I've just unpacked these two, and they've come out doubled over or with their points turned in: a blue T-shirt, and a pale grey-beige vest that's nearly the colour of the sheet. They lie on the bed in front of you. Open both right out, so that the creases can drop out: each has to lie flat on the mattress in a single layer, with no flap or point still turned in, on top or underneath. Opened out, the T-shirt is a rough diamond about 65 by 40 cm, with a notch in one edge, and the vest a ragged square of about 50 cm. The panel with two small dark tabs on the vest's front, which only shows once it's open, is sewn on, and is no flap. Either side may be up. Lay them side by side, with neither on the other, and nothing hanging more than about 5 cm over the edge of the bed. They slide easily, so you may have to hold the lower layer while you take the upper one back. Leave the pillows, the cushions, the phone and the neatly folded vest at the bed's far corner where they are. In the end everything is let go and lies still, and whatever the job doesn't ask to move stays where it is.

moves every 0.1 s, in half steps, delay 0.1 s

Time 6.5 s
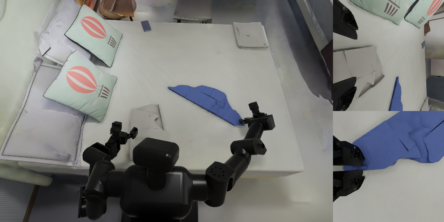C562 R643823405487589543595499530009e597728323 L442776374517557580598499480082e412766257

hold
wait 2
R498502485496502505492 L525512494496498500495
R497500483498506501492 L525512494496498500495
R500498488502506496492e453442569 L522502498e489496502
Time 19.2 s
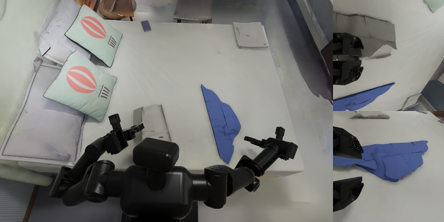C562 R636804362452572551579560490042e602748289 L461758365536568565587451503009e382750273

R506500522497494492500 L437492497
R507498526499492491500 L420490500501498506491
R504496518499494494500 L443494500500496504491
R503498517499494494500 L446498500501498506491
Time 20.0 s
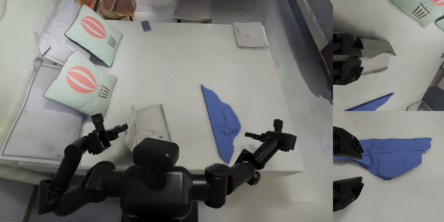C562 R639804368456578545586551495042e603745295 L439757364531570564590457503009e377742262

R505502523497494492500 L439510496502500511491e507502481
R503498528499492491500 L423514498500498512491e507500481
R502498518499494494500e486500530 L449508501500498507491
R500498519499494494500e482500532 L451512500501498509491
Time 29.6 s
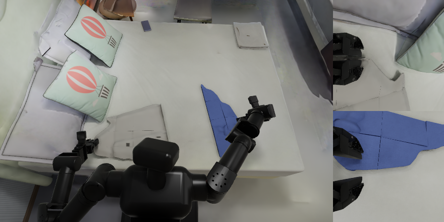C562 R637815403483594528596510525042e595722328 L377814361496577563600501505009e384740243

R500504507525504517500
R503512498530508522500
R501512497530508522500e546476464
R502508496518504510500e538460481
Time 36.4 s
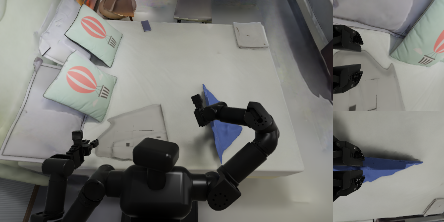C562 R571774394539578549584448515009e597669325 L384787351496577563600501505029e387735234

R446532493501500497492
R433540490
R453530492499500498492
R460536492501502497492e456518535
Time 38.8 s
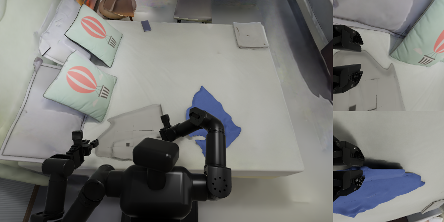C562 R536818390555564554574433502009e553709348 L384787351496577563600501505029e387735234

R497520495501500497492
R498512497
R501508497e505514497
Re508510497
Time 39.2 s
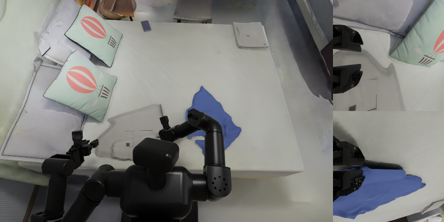C562 R535820389556563554574432502009e551711348 L384787351496577563600501505029e387735234

hold
hold
hold
R500500500500500500522
R500500500500500500522
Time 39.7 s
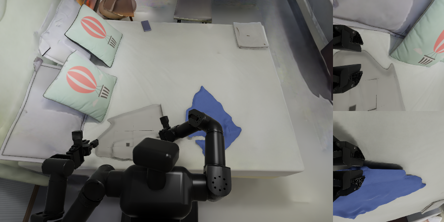C562 R535820389556563554574432502010e552712348 L384787351496577563600501505029e387735234

R500500500500500500519
R500500500500500500509
hold
hold
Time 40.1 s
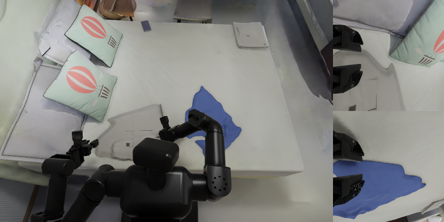C562 R535820389556563554574432502029e552712347 L384787351496577563600501505029e387735234

hold
hold
R493466488500500507500
R484432477500500514500
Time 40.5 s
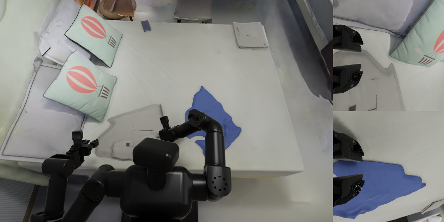C562 R535820388556563554574433502030e554711347 L384787351496577563600501505029e387735234

R492412472501498525500
R507412470501496532500
R527410464500496535500
R531404462503496536500e611390455
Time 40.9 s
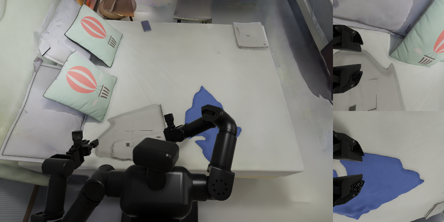C562 R536806384546570554583444502030e567700347 L384787351496577563600501505029e387735234

R519440474502498522500e557424470
R509476488
R502498496
hold
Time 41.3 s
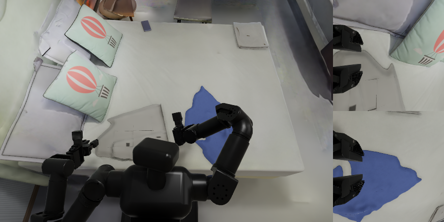C562 R539794380533576556591458503030e581686341 L384787351496577563600501505029e387735234

hold
hold
hold
hold
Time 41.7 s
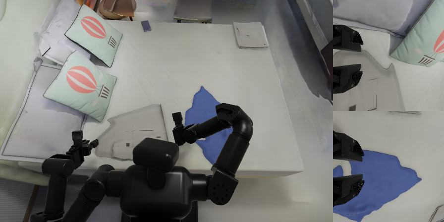C562 R539794380533576556591458503030e581686341 L384787351496577563600501505029e387735234

hold
hold
hold
hold
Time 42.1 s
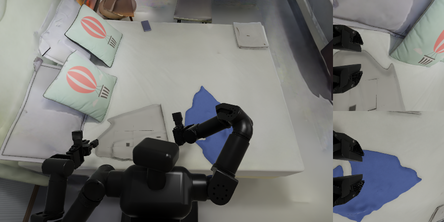C562 R539794379533576556591458503030e581686341 L384787351496577563600501505029e387735234

hold
hold
hold
hold
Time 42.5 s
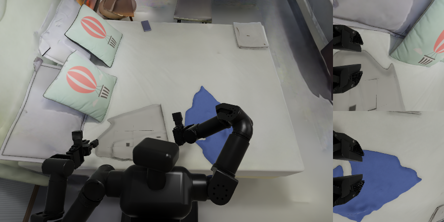C562 R539794379533576556591458503030e581686341 L384787351496577563600501505029e387735234

done
